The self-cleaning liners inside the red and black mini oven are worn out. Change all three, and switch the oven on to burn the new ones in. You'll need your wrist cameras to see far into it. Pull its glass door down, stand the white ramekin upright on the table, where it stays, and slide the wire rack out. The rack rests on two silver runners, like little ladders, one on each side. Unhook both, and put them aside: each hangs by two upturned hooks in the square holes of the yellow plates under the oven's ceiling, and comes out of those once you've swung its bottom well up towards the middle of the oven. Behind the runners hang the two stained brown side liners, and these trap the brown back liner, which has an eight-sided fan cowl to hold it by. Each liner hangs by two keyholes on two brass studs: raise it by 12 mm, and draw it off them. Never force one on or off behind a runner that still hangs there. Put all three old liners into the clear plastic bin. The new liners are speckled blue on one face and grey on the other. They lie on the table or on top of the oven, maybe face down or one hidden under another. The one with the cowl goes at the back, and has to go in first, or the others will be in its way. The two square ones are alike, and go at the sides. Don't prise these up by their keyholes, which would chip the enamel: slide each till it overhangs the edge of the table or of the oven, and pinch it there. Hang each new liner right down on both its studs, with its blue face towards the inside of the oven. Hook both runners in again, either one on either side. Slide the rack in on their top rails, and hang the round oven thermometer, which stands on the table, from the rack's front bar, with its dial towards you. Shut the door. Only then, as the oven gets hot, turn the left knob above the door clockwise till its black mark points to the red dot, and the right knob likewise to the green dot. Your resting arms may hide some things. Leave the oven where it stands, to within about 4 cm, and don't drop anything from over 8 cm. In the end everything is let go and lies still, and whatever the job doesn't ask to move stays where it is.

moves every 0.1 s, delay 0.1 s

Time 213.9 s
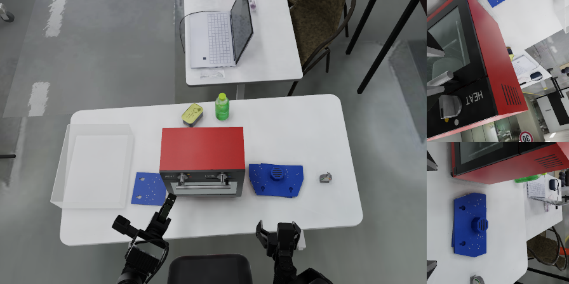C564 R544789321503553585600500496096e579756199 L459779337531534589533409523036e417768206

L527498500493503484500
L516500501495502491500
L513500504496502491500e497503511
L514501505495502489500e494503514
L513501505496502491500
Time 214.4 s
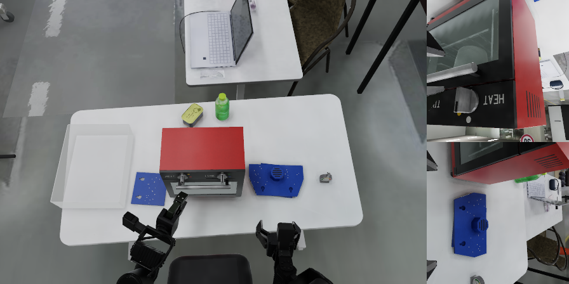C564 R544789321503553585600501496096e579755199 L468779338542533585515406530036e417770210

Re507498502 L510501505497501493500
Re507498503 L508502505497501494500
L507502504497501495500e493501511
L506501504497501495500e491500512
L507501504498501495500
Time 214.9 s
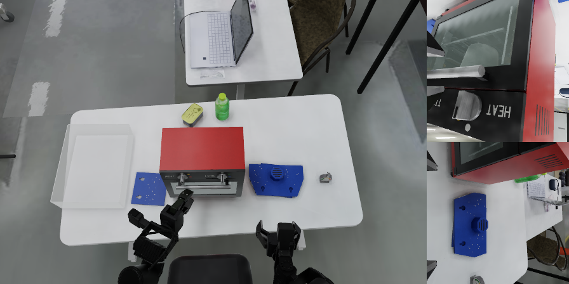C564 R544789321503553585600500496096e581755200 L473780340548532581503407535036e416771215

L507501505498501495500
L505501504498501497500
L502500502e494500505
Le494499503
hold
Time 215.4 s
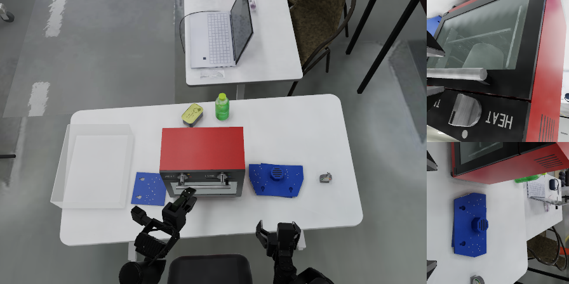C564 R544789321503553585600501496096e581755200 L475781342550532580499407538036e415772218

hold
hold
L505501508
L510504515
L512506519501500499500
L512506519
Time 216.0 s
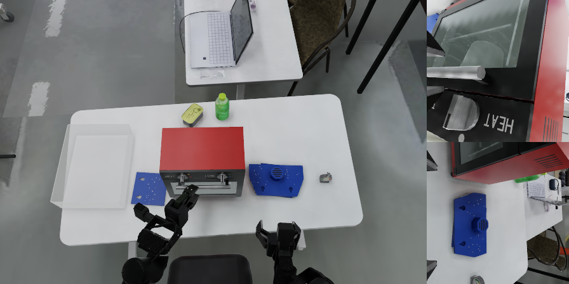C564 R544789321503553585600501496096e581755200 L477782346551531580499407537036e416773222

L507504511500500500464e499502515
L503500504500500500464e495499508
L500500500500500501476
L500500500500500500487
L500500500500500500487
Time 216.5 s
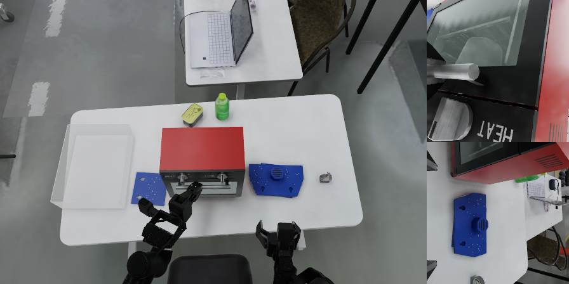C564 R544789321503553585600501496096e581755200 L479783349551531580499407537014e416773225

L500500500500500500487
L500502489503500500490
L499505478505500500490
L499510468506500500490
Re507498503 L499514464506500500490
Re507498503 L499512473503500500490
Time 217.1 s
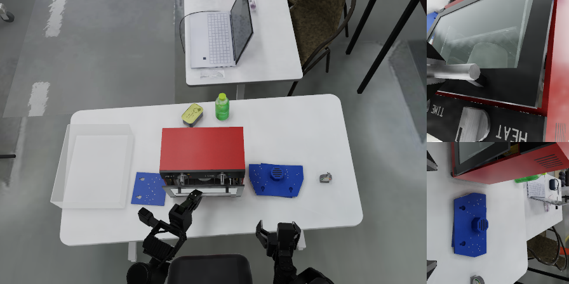C564 R544789321503553585600501495096e581755200 L479785340550523583499404527014e414771216

L499516474503500500490
L499520471506500500490
L499523469505500500490
L500527471504501500490
L500531472504501500490
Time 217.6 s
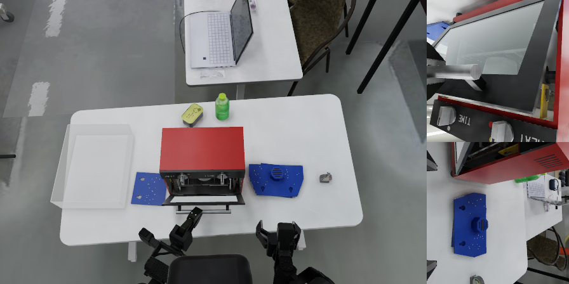C564 R544789321503552585600500496096e583755200 L479792328550513586499401516014e412766206

L500532474503500500490
L500537475503500501490
Re507498503 L500541476503500501490
Re507498503 L500541478502500501490
L500530486499500501515
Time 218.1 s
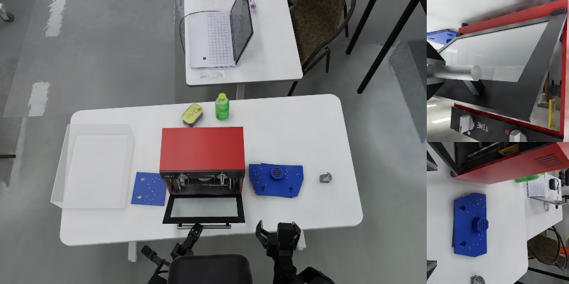C564 R544789321503553585600500496096e584754201 L479805318550502586498400504014e412765202

L500516494497500501515
L500505499498500501512
L500502499
hold
hold
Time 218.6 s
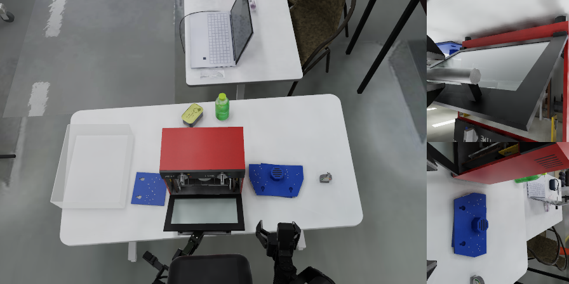C564 R544789321503553585600501496096e584755203 L479809316550505586499400506027e412764200

hold
R488505507503495500500 L492500491
R476510515505491500500 L485499483
R471514517505489499500 L481500479
R470514517506489500500 L477495484503500504500
R470516516506489500500 L473489489506501509500
R477514512505492500500 L477489493505501508500
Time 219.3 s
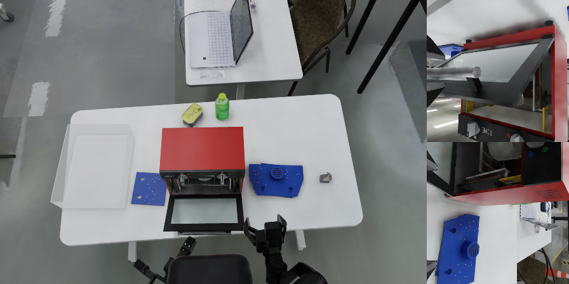C564 R530796328488544589599501514096e585758208 L470806309550505586505400502027e406758196

R487519499503495500500 L476487494506500509500
R493528488 L472484495508500512500
R496527486 L478488496506501509500
R497529484 L481491500505501509500
R498530484 L479490503506500512500
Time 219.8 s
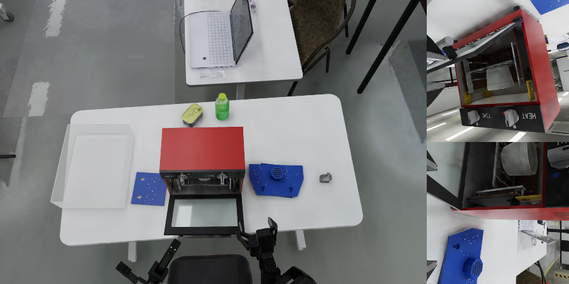C564 R527805326484540590598500518096e584759209 L459800306551505586522403492027e397751193

R499531483 L481491504505500510500
R499531486 L480493507505500512500
R499532489 L476492512506499516500
R499532490 L474490516507499518500
R499525494 L475491516507499517500
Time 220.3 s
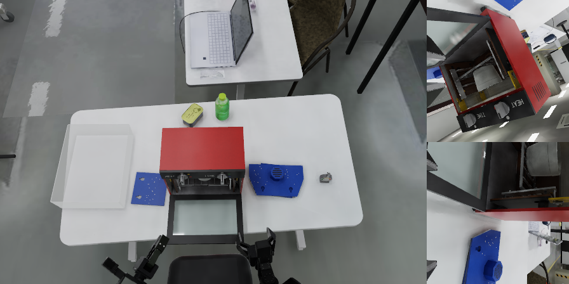C564 R527820320484541590598500518096e581760207 L447796311548509587546413484027e391746194

R490501502502499500500 L479492514506499514500
R481482507505498500500 L483494511505500512500
R476470511507498501500 L484494510505500511500
R485481507504499501500 L489496506503499507500e499499500
R484483508503500501500 L489497506503499508500e499499500
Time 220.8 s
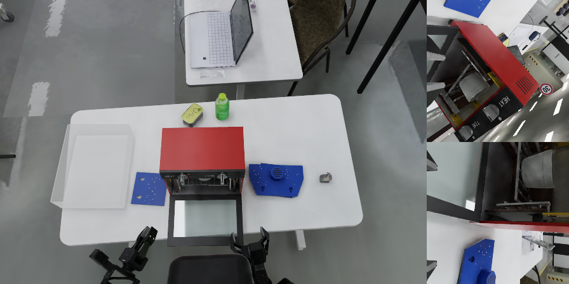C564 R520815322481535592598500520096e578762209 L439792316545512589563426478027e387744196

R479480511505500501500 L486496509504499510500
R473474514506499502500 L483494511505500511500
R472481517505501502500 L490497507503500507500
R470487520505502501500 L496499503
R467491522505502501500
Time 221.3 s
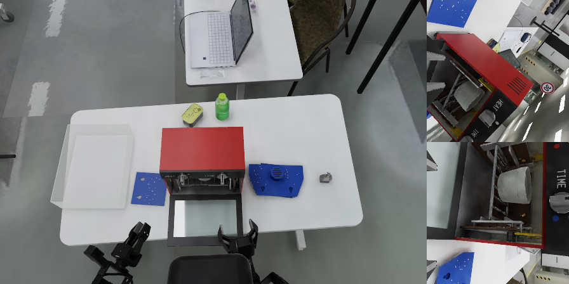C564 R507807328481527594598499520096e572766213 L434791319543514589573436475027e386743197

R480494514503502501500
R480494515503502501500
R476495519503503501500e485511525
R471493522504503502500e484512532
R477492518504501501500
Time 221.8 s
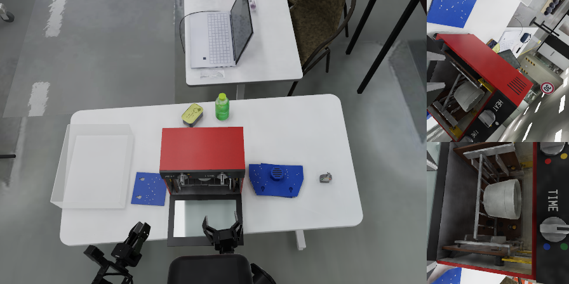C564 R496805336485522596599500515096e562772221 L434791319543513589573436475027e386743197

R484495517503502500500
R488497516502503500500
R489497515502503501500e496505526
R491497513502503501500e502504527
R494497512
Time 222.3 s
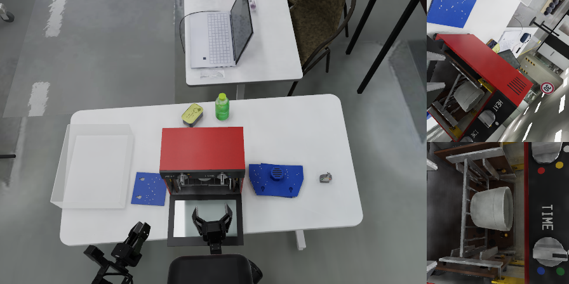C564 R489804342490519598599500510096e557775230 L434791319543513589573436475027e386743197

R495498509
R495498507501501500500
R494498507e502501518
R494498507501502500500e504500521
R496497508
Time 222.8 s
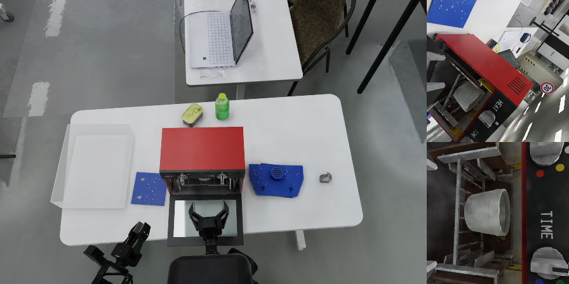C564 R487803345492518598600500508096e556775237 L434791319543513589573436475027e386743197

R498499504
R499499501
hold
hold
R498493514500501501493
R497486527500502501493
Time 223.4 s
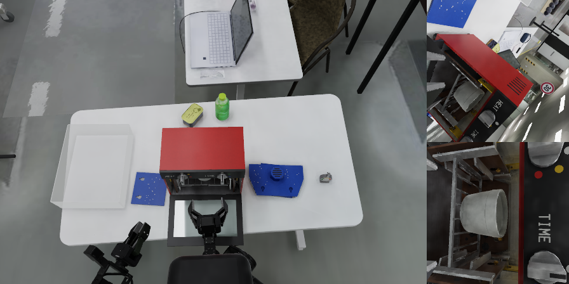C564 R486803348492518598600499508094e556775242 L434791319543513589573436475027e386743197

R498481532501502501495
R498484533501502500500e497497533
R498488535e498495538
R499488531
R500493530
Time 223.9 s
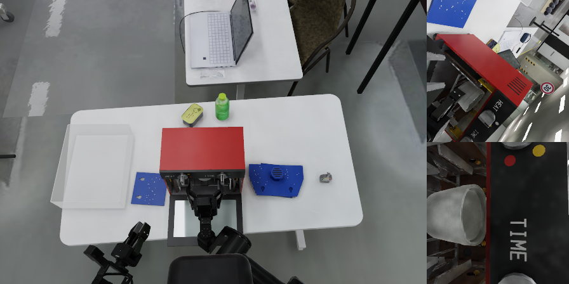C564 R485796363495517598600500505089e553774254 L434791319543513589573436475027e386743197

R500499532
R501499529e498492530
R501499521e502492527
R501498512502500499460
R502499505501501500460
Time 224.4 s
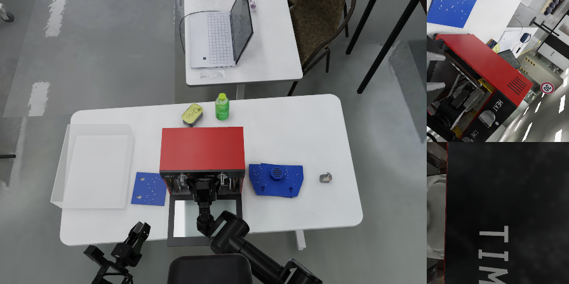C564 R484797374495516599600500505080e551772264 L434791319543513589573436475027e386743197

R500500500500501500460
R500500500500500500460
R500500500500500500460
R499494492
R499488484500499500490
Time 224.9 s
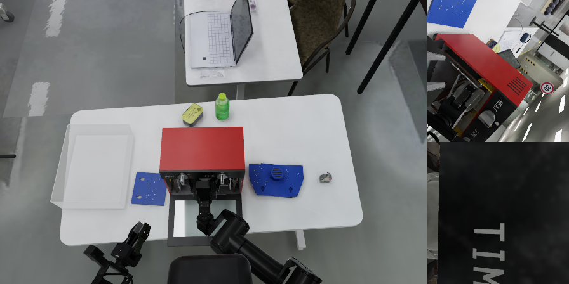C564 R484796373496517599600500504080e552772264 L434791319543513589573436475027e386743197

R499490472500498500490e522501491
R501497465500498500490e524501488
R500501462500497499490
R500501476
R501501475500498500490
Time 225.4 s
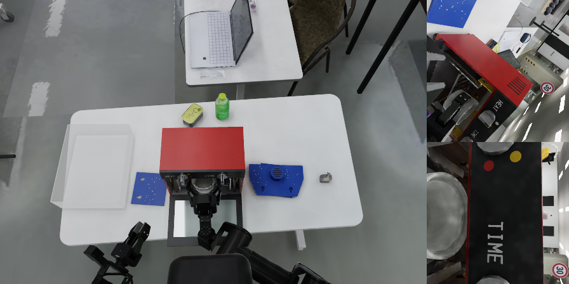C564 R484794359492517598600500508080e560772259 L434791319543513589573436475027e386743197

R502499469
R501501462500498500490
R511502466e523498483
R522502470
R521503480
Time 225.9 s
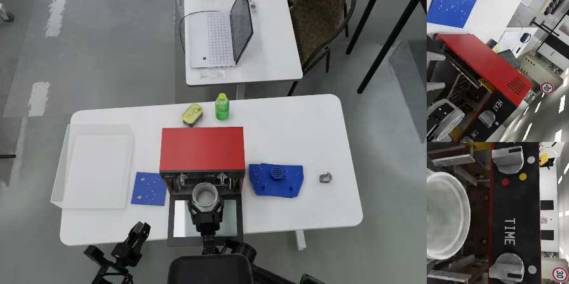C564 R487793345490517598600500510080e567772252 L434791319543513589573436475027e386743197

R525504486
R532503490501502500490
R539505491
R539505491500503500490
R539505492
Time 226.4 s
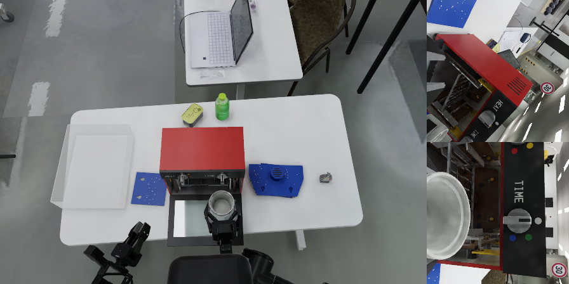C564 R501795339492516598600500508080e579769246 L434791319543513589573436475027e386743197

R539505492500502500490
R525503495e514493487
R525503495500502499490e512493487 L509502505498499495500
R530502494 L517504510497497490500
R538504493500503500490 L522504513497496487500
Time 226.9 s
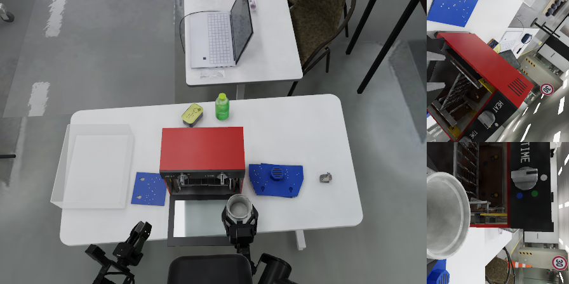C564 R518798337495517599600501505080e589763241 L437792321542513590569431478027e388746198

R525503496 L514502509499498492500
R524504496 L514501509499498493500
R532504497500502500490 L517503511498497490500
R541506497500503499490 L522504513497497487500
R524503498 L514502509499498492500
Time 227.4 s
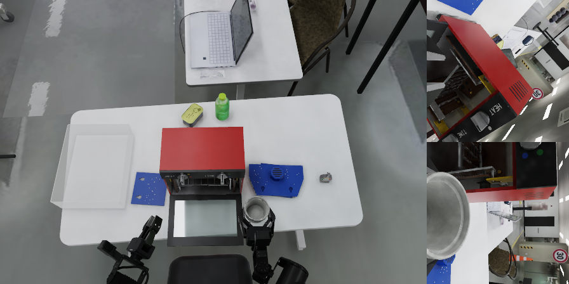C564 R533800335499517599600501501080e597758238 L445794326539509592556419483027e396755200

R524504498500502499490 L514501509499498493500
R531505499500503500490 L517503511497497490500
R540507500500504499490 L522504513497496488500
R524504500e505494492 L514502508499498492500
R524504501501502499490e504495492 L514502508499498492500
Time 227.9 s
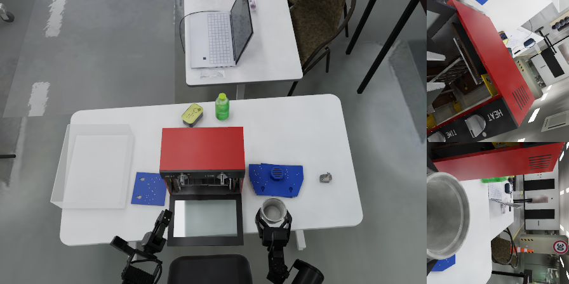C564 R546803336503517599600500497080e602753236 L453796331536506593545411488027e405762204

R530506501500503500490 L517503511498497490500
R538509502500504499490 L523503513497497488500
R524503501 L514502509498498492500
R525504501500502499490 L515502509498498492500
R531505503500503500490 L519504512498497489500
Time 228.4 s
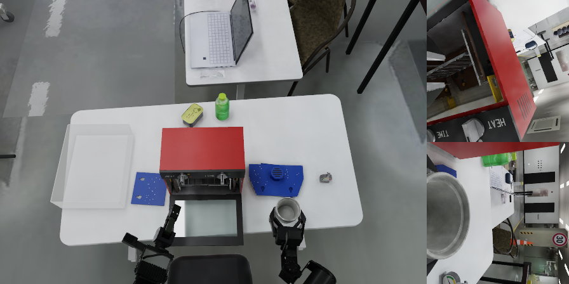C564 R558806337507517598600501492080e604751235 L460798336533504594531405493027e414768207

R539507504500504499490 L525504514497497487500
R524504502 L516502510498498492500
R524504502501502500490 L515503511499499493500
R531505503501503500490 L519507514498499491500e508508521
R539507503500504499490 L525507517498499489500e509509526
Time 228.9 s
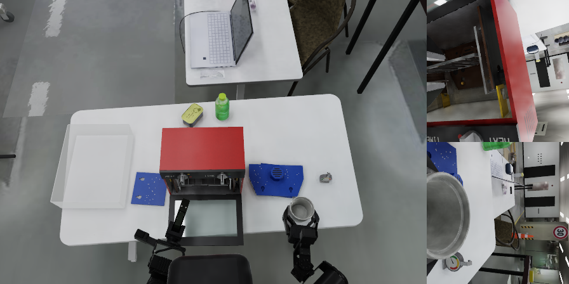C564 R574810339513517598599501487080e605749234 L469801342529502596514401498027e422772213

R524503502 L517502511500500494500
R524503502501502500490e499500495 L518504514500501495500
R531504503501503500490e498502495 L522509519499501492500
R539508502500505500490 L528510523499502490500e513507533
R523504501 L518505515499501494500e501504526
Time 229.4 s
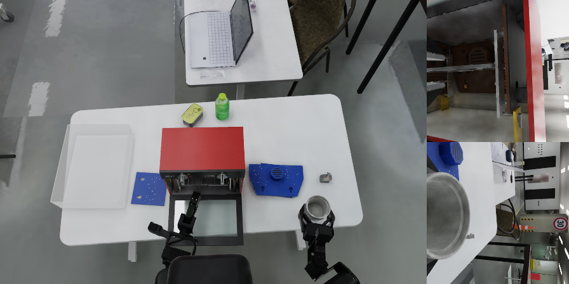C564 R589813340517517597598500482080e605749234 L479806351530499595500400499027e427775222

R523503502501503500490 L507499506
R530505503501503500490
R538506503501504499490
R523501504 Le490499508
R523502504501503500490 Le488499510
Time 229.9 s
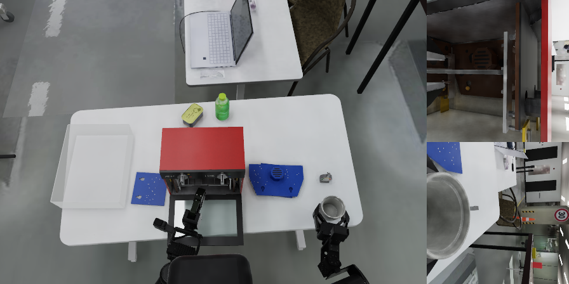C564 R602816341522517596597499478080e605750234 L480806352530500595499400500027e426776228

R530505505501503501490 L502498501
R538506505501504500490
R525502504501503499490
R519505503
R518509503 Le490499509
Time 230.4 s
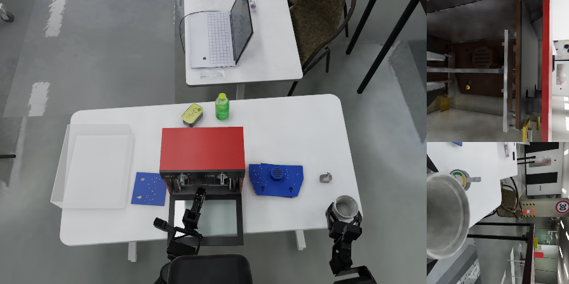C564 R614820343525517595597500475080e603752236 L481805353531499595499400499027e423776230

R519510502 Le489498509
R515506503
R512504503
R510503503
R506503502
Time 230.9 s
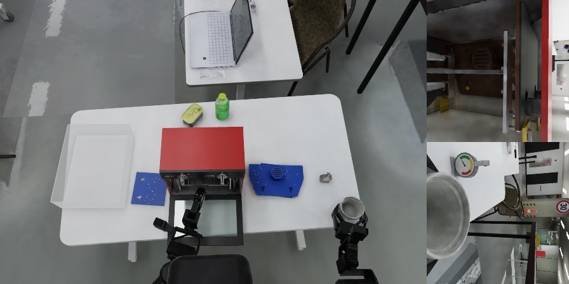C564 R621826343526518595597499474080e599756238 L481805353531499595499400499027e421775232

R504503502
R502504502 Le492499507
R502504502 Le492498508
R502504502 L502499500
R502504501
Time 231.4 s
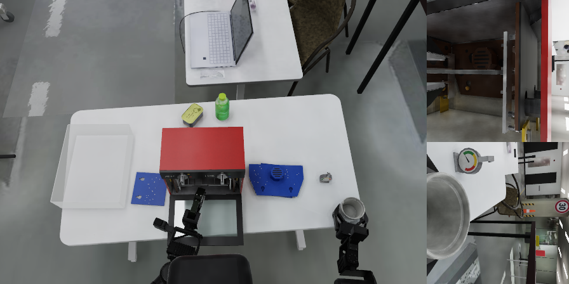C564 R622828344526516595597500474080e596759239 L481805353531499595499400499027e419775233

R501503500
R501503499
R501503499
R500503499
R500503499
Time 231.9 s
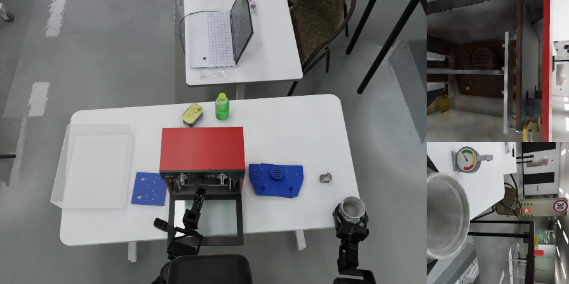C564 R622828344526516595597500474080e595760240 L481805353531499595499400499027e420775234

R500503499
R500503499
R500503499
R500503499 L504500510
R500503499 L509499520
R500503499499501500518 L510498522
R500503499499501500518 L508499518
R500502499500500501516 L505501509500500500473
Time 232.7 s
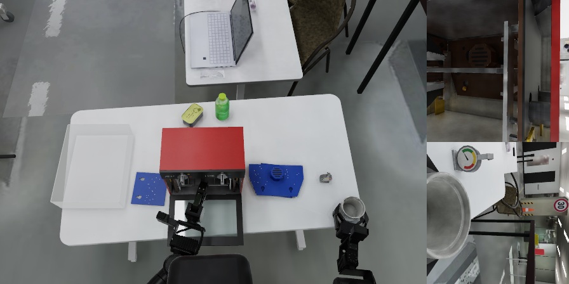C564 R622829344527517595596500473091e595760240 L483805360531499595499400499027e422776239

R500499500500500500506 L502500503500500500473
R501499500 L501501500500500500483e498499504
hold
hold
hold
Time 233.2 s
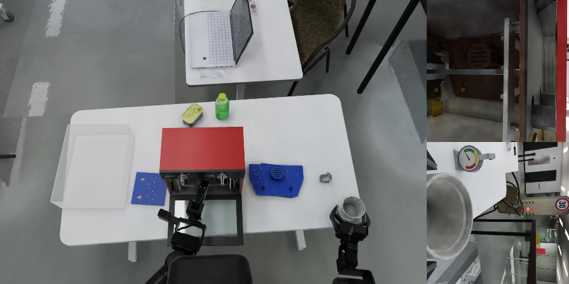C564 R622829344527517595596500473097e595760240 L484805361530499595499400499005e422775241

L500497489
L500495479
R496497487 L500497468
R492495476 L499500463
R492497475 L499502468
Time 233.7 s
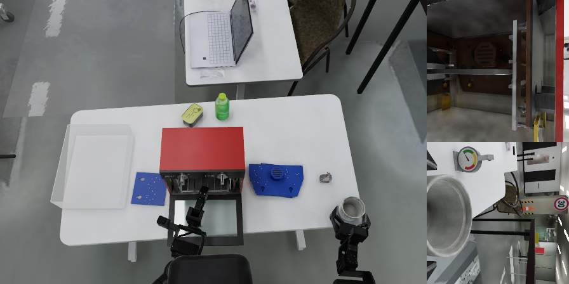C564 R621827340527516595596500472097e597758237 L484804351530499595499400499005e420775234

R489492475500499500460 L499501470
R486484474500499500460 L499499468
R486485474499499501460 L500501468
R478487482499497500460 L492501471499502500496
R468489490500496500460 L484500473500503500496
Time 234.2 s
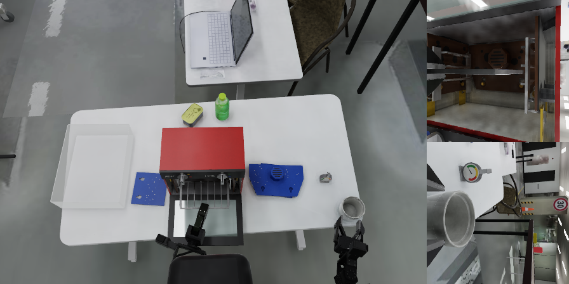C564 R614821328526516595597500474045e603751229 L483804336531499595499400499005e415773223

R467490494500496501470 L481501476500503500496
R467491496500496501485 L476503482
R466491498500496500495 L468502488500502500496
R464492499500496500500 L463503490
R478495500 L477502494
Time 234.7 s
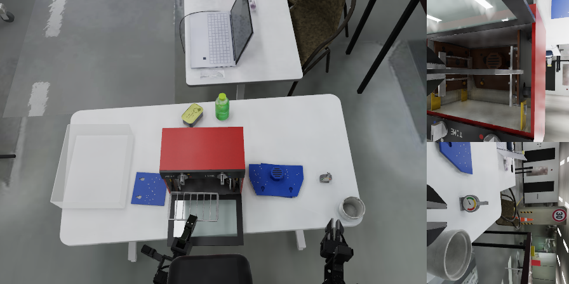C564 R597816326519516597598500481015e606747227 L470805327535499594499400499005e403767217

R478495500499497500500 L478503496
R470493500499496500500 L471502497
R463490500500496501500e498500493 L461505497
R478495499e497502493 L478502497
R479495499500498501500 L478502497500499500496e491492494
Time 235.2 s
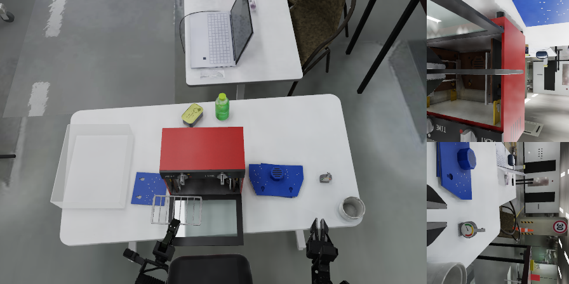C564 R584813326514517598599500486015e606746226 L457807325535499594500400499005e394760215

R471493500500497500500 L471503496e488489494
R463490500500496501500 L461506496
R477494500 L476504497
R477493501501498501500 L477504498
R470492501501497500500 L471504497500499500496
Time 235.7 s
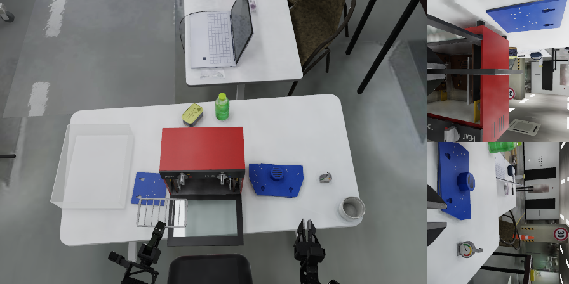C564 R572810325509517598600500491015e606747225 L445808323535498594498400499005e388755214

R462489501500496501500 L461506497
R477493502 L477504497
R477492503501498501500e494506497 L477505496
R470493504501497500500 L471506495500499500496
R464491504501497501500 L461509495e492490498
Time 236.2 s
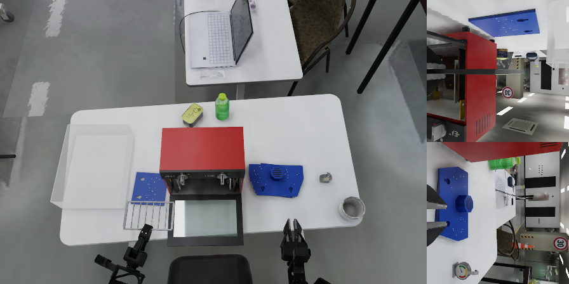C564 R559807324504517598600500496015e604749225 L432810321533498594498400499005e383751214

R464492507 L464510494500498501496e494492497
R463492510500498501500 L463512493
R464493512 L465513493
R466494515 L464514493500498500496
R465496517501499501500 L464515493
